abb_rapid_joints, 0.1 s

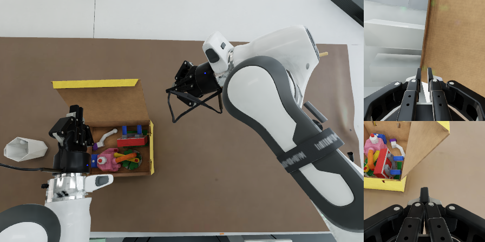R joints 14 26 10 -84 47 120 -95, 633 21 228, -5 74 -67, 99 11 6, 0. L joints -23 -23 -1 -145 124 146 -52, 560 265 272, 97 13 -20, -18 -14 -97, 14. Camera 462 0 751, 15 -2 -99, 1 -100 2
T_ROB_R: MoveAbsJ [14.1,25.9,9.5,-83.8,46.7,119.5,-95.1], vmax, fine, tool0;
T_ROB_R: g_MoveTo 0.2;
T_ROB_L: MoveAbsJ [-23.4,-23.0,-1.3,-145.2,123.6,146.4,-51.9], vmax, fine, tool0;
T_ROB_L: g_MoveTo 13.6;

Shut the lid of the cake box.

T_ROB_R: MoveAbsJ [14.2,35.0,11.7,-74.2,52.3,121.3,-92.5], vmax, fine, tool0;
T_ROB_R: g_MoveTo 0.0;
T_ROB_L: MoveAbsJ [-20.3,-30.5,0.6,-148.6,107.8,153.2,-37.0], vmax, fine, tool0;
T_ROB_L: g_MoveTo 14.0;
